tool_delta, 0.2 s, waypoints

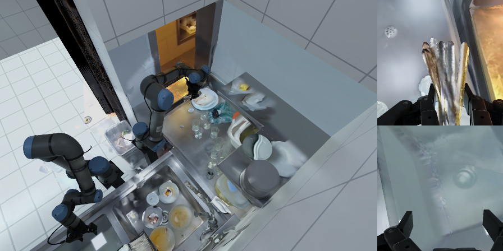R -610 1472 49, 27 89 -37, -92 12 -38, 88. L 22 1374 1090, -39 91 -16, -49 -6 87, 36. Camera 1900, 1 86 51, 100 -1 0

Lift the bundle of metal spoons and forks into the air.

R500501500500500500501 L508499485500500500464
